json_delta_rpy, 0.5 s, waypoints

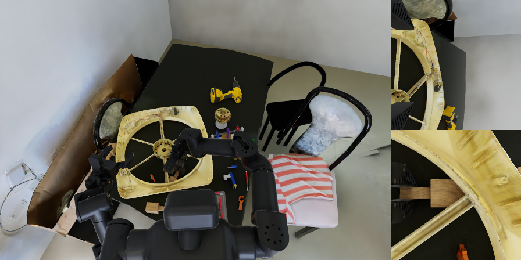R 417 74 22, -14 8 -99, 48 88 0, 18. L 481 329 220, 92 -28 -27, -29 -96 2, 108. Camera -105 -22 1185, 57 -1 -82, -4 -100 -2

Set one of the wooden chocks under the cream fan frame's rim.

{"right": {"position": {"x": -10.4, "y": 4.4, "z": -1.6}, "rotation": {"roll": 0.0, "pitch": 0.4, "yaw": 0.2}, "grip": 0.00}}
